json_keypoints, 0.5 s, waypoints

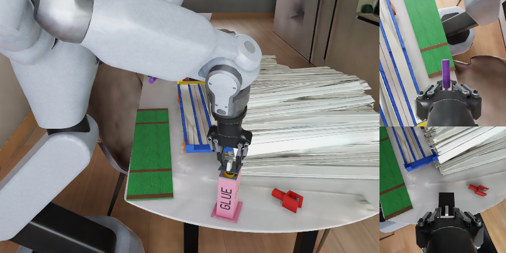R 442 -296 152, 13 32 -94, 92 -39 0, 31. L 258 309 152, -22 -3 -97, -94 25 21, 21. Camera 300 -928 604, 7 87 -48, 100 -7 1
{"right": {"points": [426.5, -334.2, 264.6, 418.9, -286.4, 151.9, 465.8, -306.1, 151.8]}, "left": {"points": [285.4, 312.4, 269.2, 239.0, 314.5, 156.7, 277.9, 304.1, 148.0]}}

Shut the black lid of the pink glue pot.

{"right": {"points": [424.4, -337.3, 252.2, 416.7, -289.3, 139.6, 463.4, -308.7, 139.5]}, "left": {"points": [290.7, 445.4, 237.9, 241.1, 452.9, 128.2, 264.0, 449.7, 120.3]}}
